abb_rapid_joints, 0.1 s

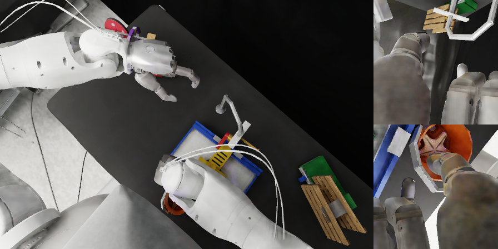R joints 95 -10 -29 102 -125 30 19, 239 48 102, 5 -40 -92, -1 -92 40, 29, tips -43 -80 195, -39 -116 195, -19 -80 96, 0 -82 92, 20 -87 81. L joints 113 -80 -32 106 -82 -8 25, 427 197 312, 6 -67 -74, 92 -26 31, 50, tips -48 71 199, -46 131 200, -17 78 100, 1 80 93, 21 83 84. Camera 261 25 998, 15 14 -98, 68 -73 0
T_ROB_R: MoveAbsJ [95.4,-10.3,-28.8,101.6,-125.2,30.4,19.4], vmax, fine, tool0;
T_ROB_R: g_MoveTo 28.6;
T_ROB_R: Set_thumb [-42.7,-80.4,195.5];
T_ROB_R: Set_index [-38.8,-115.8,195.1];
T_ROB_R: Set_middle [-19.2,-79.7,96.3];
T_ROB_R: Set_ring [0.2,-82.2,92.5];
T_ROB_R: Set_little [20.1,-87.4,80.9];
T_ROB_L: MoveAbsJ [113.0,-80.3,-31.6,105.7,-82.5,-7.6,25.4], vmax, fine, tool0;
T_ROB_L: g_MoveTo 50.5;
T_ROB_L: Set_thumb [-48.1,71.4,199.0];
T_ROB_L: Set_index [-46.1,130.9,199.6];
T_ROB_L: Set_middle [-16.7,78.4,100.4];
T_ROB_L: Set_ring [1.1,79.9,92.8];
T_ROB_L: Set_little [20.8,82.6,84.4];

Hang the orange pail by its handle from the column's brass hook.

T_ROB_R: MoveAbsJ [95.2,-10.3,-29.1,101.4,-125.6,29.9,19.3], vmax, fine, tool0;
T_ROB_R: g_MoveTo 27.8;
T_ROB_R: Set_index [-38.6,-115.3,195.0];
T_ROB_R: Set_little [20.0,-87.5,80.8];
T_ROB_L: g_MoveTo 52.2;
T_ROB_L: Set_thumb [-48.1,71.5,199.0];
T_ROB_L: Set_index [-45.8,130.2,199.5];
T_ROB_L: Set_ring [1.2,79.7,92.9];
